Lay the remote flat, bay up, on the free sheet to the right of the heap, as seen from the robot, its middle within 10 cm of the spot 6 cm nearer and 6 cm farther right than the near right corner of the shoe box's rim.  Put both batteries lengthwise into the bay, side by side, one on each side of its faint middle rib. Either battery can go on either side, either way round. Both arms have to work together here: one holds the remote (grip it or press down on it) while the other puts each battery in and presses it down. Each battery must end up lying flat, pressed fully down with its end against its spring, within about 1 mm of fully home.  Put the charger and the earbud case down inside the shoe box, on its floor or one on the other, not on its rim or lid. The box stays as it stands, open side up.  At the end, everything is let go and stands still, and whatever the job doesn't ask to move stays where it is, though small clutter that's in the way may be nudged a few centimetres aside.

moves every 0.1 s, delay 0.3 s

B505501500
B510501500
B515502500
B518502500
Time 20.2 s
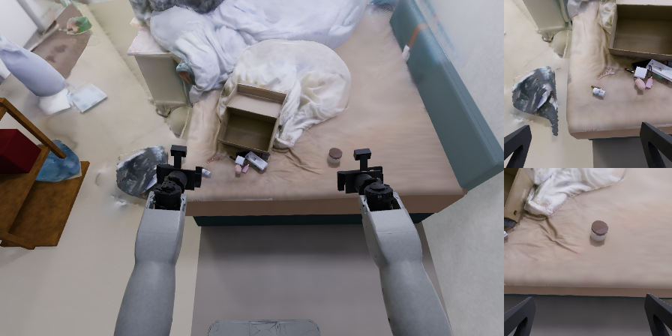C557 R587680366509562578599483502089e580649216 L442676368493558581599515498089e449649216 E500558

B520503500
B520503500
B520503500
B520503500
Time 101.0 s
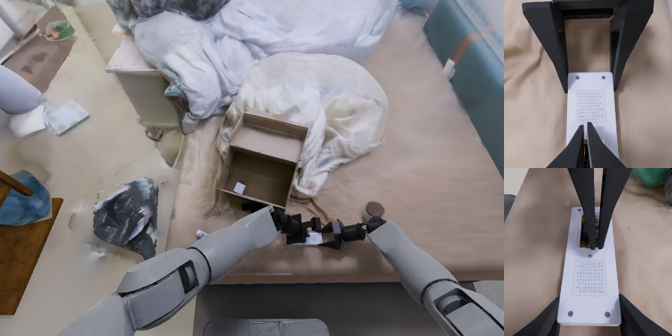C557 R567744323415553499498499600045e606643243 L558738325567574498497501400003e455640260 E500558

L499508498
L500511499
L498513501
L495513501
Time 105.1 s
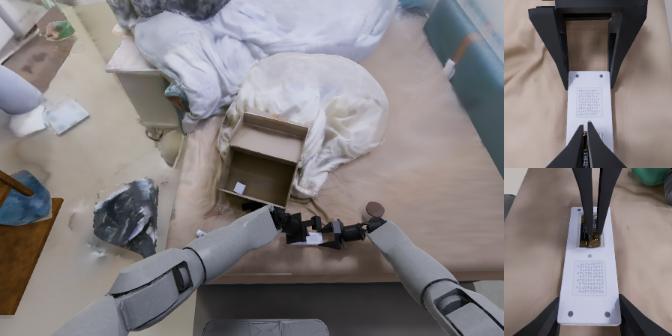C557 R568744324415553499499499600045e606642243 L558735325566575499498500400003e453640260 E500558

L504505501
L503506500
L503508500
L501506499
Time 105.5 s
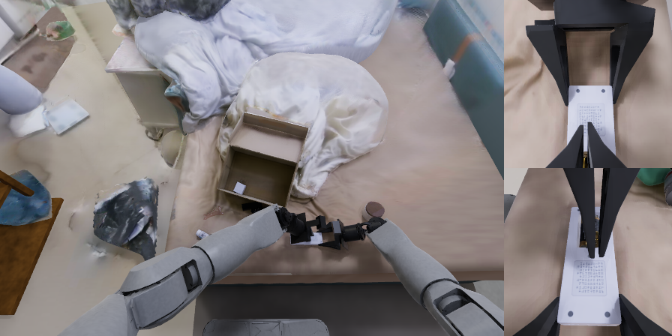C557 R568744324415553499499499600045e606642243 L561736325566575498498500400003e457640261 E500558

L499504499
L498503499
L499503500
L501502500
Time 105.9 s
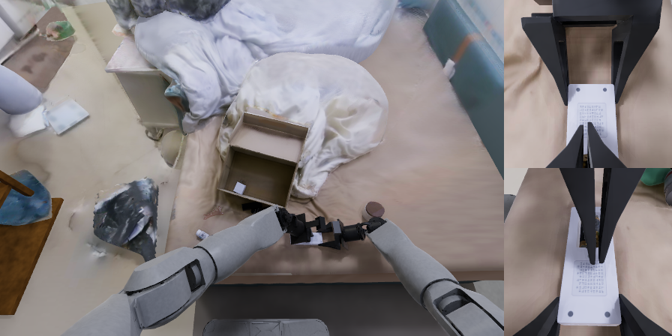C557 R568744324415553499499499600045e606642243 L561738325566575498498500400003e459640261 E500558

L502501499
L501502499
L500502499
hold
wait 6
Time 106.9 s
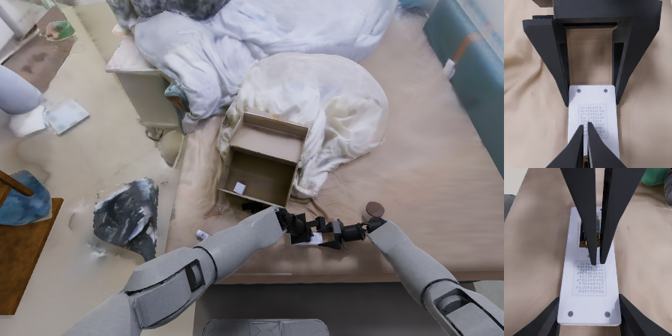C557 R568744324415553499499499600045e606642243 L561738325566575499498500400003e459640261 E500558

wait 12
L499505500
L497508500
L494508500
L492506500
L491504500
L491504499
L490503499
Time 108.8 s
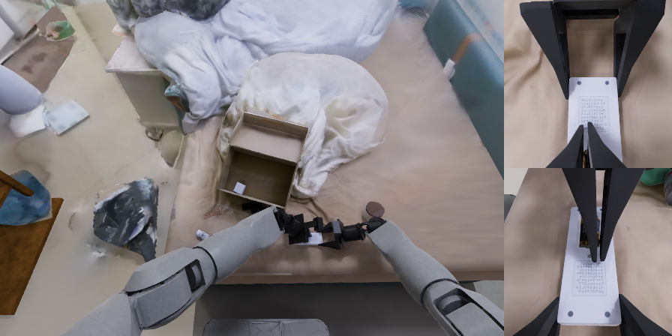C557 R568744324415553499499499600045e606642243 L560739325566575499498501400003e459640261 E500558

L488504500
L487504501
L487504500
L490501499
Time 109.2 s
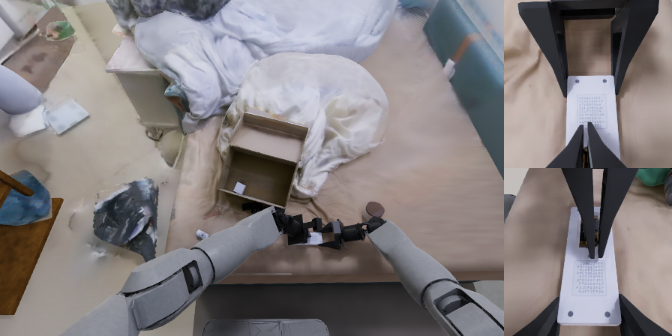C557 R567744324415553499498499600045e606642243 L559739325567574499497501400003e457641260 E500558

L493498499
L495503499
L497509500
L499512500
